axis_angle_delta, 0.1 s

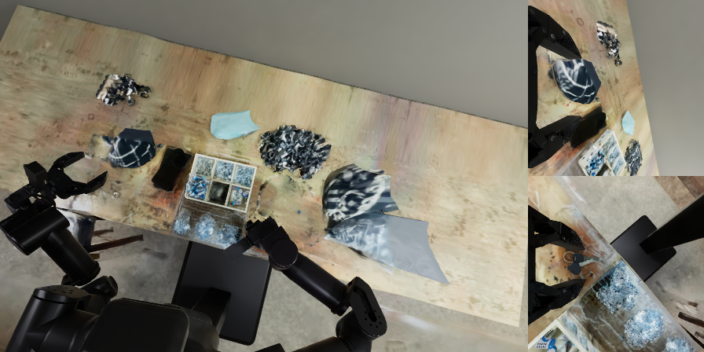R 270 -138 12, -11 9 -99, 64 77 0, 58. L 380 438 159, 76 -31 -58, -39 -92 -2, 103. Camera 327 -162 1086, 16 5 -99, 26 -97 0

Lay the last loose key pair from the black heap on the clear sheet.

right position: -0.1 0.0 1.0; gripper: 5.9
